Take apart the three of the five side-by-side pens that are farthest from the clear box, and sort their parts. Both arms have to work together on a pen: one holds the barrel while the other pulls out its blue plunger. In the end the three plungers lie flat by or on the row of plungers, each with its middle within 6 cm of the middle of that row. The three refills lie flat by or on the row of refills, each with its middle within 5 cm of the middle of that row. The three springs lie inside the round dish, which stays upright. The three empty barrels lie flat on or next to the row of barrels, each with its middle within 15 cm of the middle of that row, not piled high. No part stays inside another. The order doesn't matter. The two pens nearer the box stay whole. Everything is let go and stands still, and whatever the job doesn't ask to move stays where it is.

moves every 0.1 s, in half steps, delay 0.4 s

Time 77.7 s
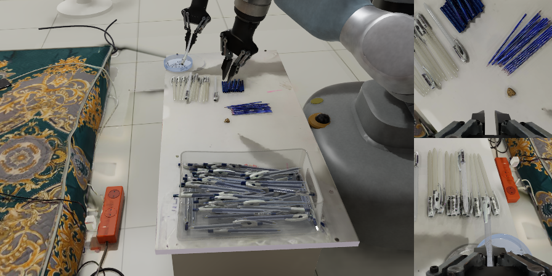C539 R480639525475582448403480514008e590575563 L508625457475596512573526437013e570567372

R494508458493494497500 L486480460495512503500e488440458
R493508463493494497500 L490482459495514503500
R493512463492494500500 L493482456492518502500
R493512454492494500500e474492491 L486478450493516504500
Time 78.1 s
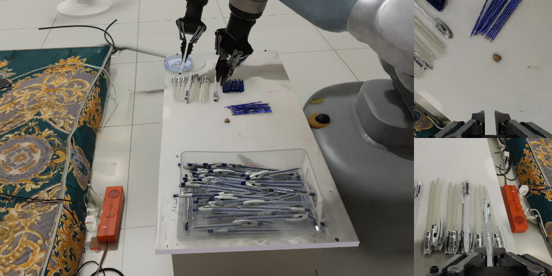C539 R478641510480576439402481508008e584575560 L503618444474596510561524424013e568556360

R496510468493496497500e478488500 L489480464495512503500e500448469
R496508482498496498500 L492486471496508501500e495450474
R496514491 L499494484
R496520493 L503502493
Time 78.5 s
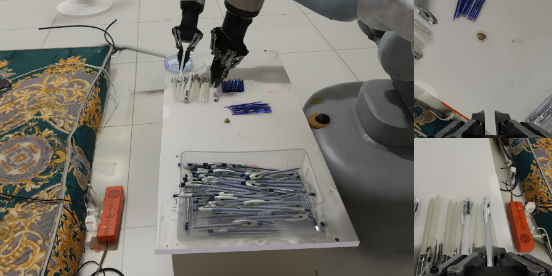C539 R477643501484573433402482504008e579575556 L500614435472596508551522417013e567546352

R497518496 L505504497
R500514500 L506504499e493478493
R498512500e494492509 L505504497e490474492
R498514502e492490510 L503502493
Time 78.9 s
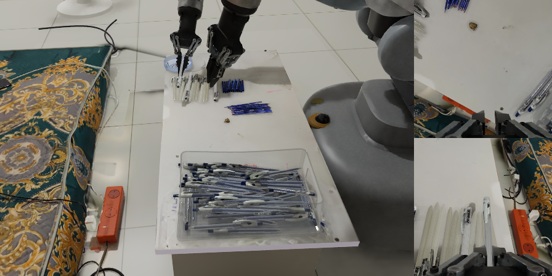C539 R476645497486571431402482502008e576573555 L498611431472596508546521414013e567539348

R501514504 L504502497
R498514502 L504502499
R498510502 L504502499e493480495
R498504502 L506504499e493480495
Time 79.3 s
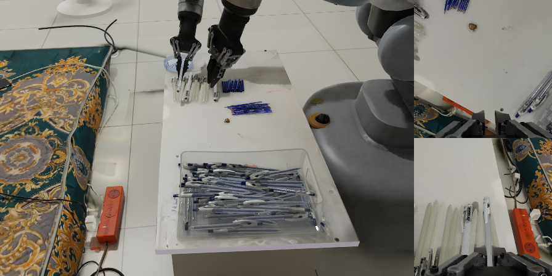C539 R476647496485571431402483503008e575573555 L499612431472596508546521414013e565536348

L503502493
R498500500500500500514 L503504495
R498500500500500500511 L504502497
R500500500500500500508 L505504497
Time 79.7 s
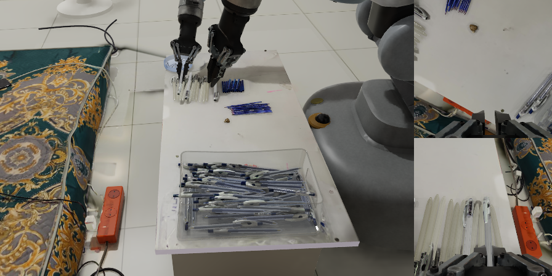C539 R476650496486571431402483503008e574573555 L499612431472596508546521414013e565534347

L505504497
L505504497
L505504497
L505502497
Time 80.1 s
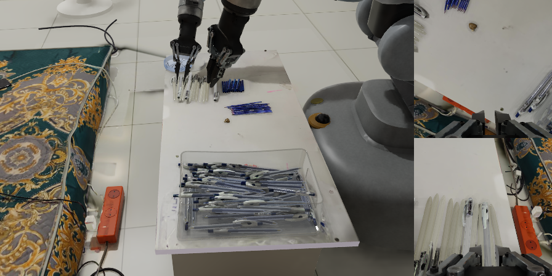C539 R476650497486571432402483502018e574573555 L498612431472596508546521414013e564533347

L504502497
hold
hold
hold
R506458521
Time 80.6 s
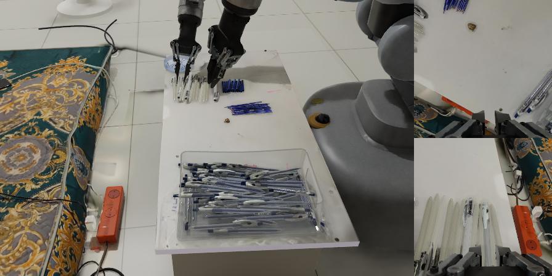C539 R476650497486572432402483502018e574573555 L499612431472596508546521414013e564533347

R512416540
R524402560508512509500
R541414561515522515500
R563422561518522517500
R561418559516522519500
R560418564516522519500
R563420563518522517500e614460559
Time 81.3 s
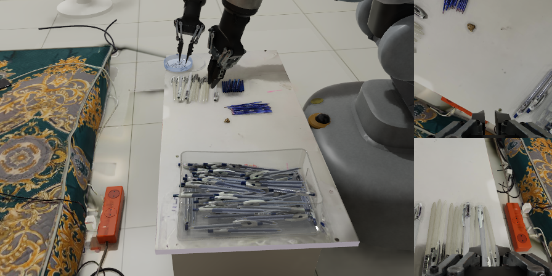C539 R480636507480574436402481509018e585571565 L499612431472596508546521414013e564533347

R539450533510512510500e566472536
R515482501
hold
hold
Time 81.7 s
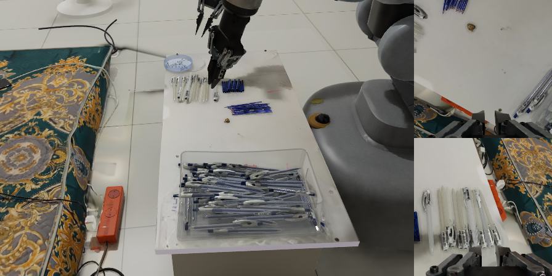C539 R492621521460577451408468523018e608569578 L499612431472596508546521414013e564533347

hold
hold
hold
hold
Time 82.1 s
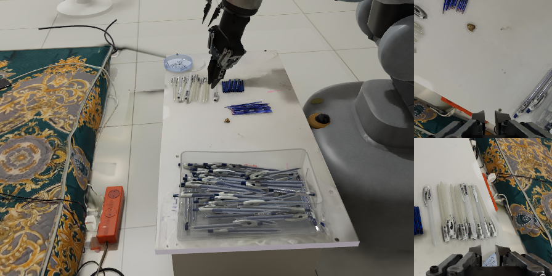C539 R495616523457578454410464525018e615566582 L499612431472596508546521414013e564533347

hold
hold
hold
hold
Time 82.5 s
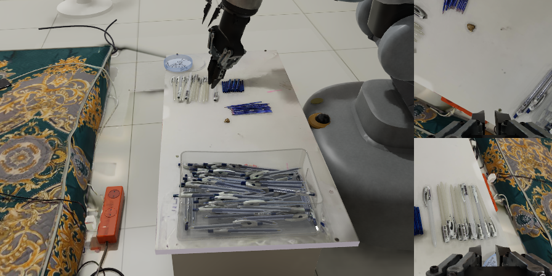C539 R495616523457577454410464525018e615566582 L499612431472596508546521414013e564533347

hold
hold
hold
hold
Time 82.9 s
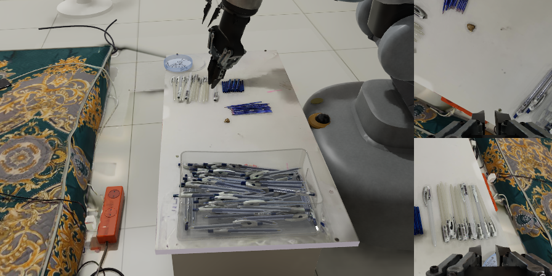C539 R495616523457577454410464525018e615566582 L499612431472596508546521414013e564533347

done
